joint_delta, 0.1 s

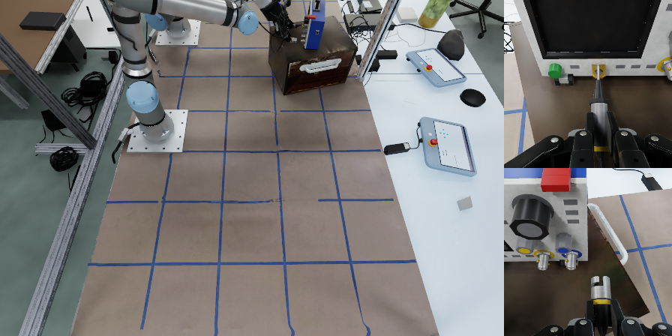R joints 112 -79 102 -147 -107 25, 599 -75 280, 57 -9 -82, -15 -99 1, 19. L joints -108 -106 -114 2 98 -7, 625 76 243, 77 -11 -63, -14 -99 0, 15. Camera 436 -1136 1006, 0 49 -87, 100 -1 0

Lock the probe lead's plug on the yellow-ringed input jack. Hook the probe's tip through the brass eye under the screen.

R500500500500500500481 L498492493527502500485
